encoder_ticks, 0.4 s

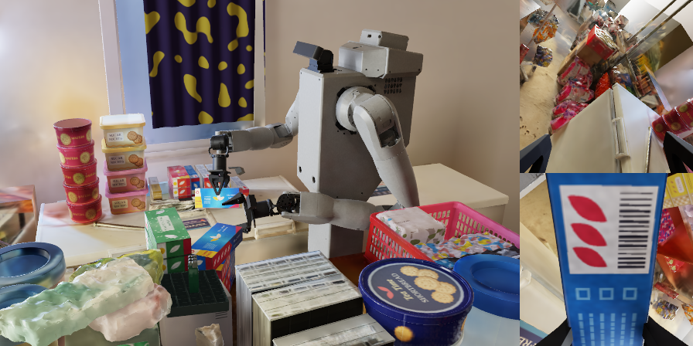R joints 4 -52 10 123 28 22 77, 418 -231 28, 15 42 -90, 56 71 42, 38. L joints -24 4 -16 -126 44 12 -16, 474 75 68, 96 -22 -15, -5 -71 70, 89. Camera 926 1636 820, -32 -88 -34, -94 34 0
2095,1459,2164,3448,2370,2297,2929,38,1769,2095,1870,611,2547,2190,1863,89

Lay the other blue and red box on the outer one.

1986,1508,2244,3417,2382,2324,2931,0,1759,2090,1857,638,2583,2173,1913,90
